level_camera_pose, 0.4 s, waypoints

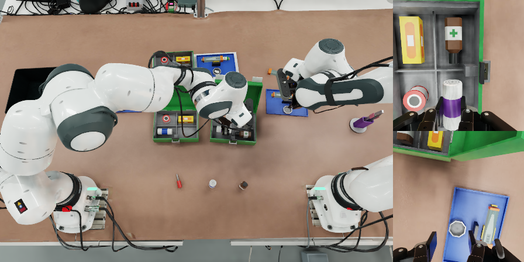R 395 913 473, 1 100 0, -10 0 100, 50. L 113 973 368, 0 100 -9, -9 -9 -99, 27. Camera 1034, -1 94 35, 100 1 0
R599728368501600500490500600050 L528743342500600491491491401027

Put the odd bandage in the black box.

R591729358489599495472502596050 L505729348499599489491489401000
